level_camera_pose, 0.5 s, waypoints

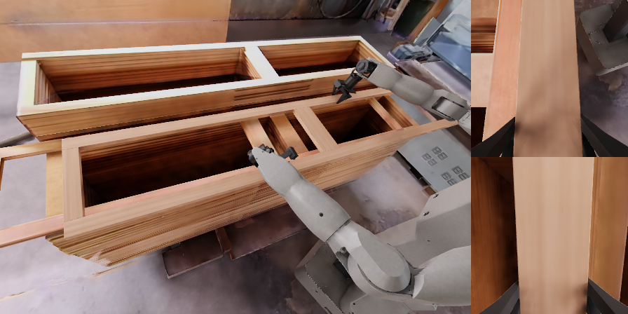R 713 776 995, -25 96 -10, -38 0 93, 51. L 310 770 478, 57 79 23, 37 0 -93, 52. Base. Camera 1775, 14 82 56, 99 -17 0
R678694499475596490462500593051 L577693369557579523537500407052 B500500500

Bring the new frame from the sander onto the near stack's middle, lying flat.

R678694499475596490462500592030 L577693369557579524538501407031 B519516500
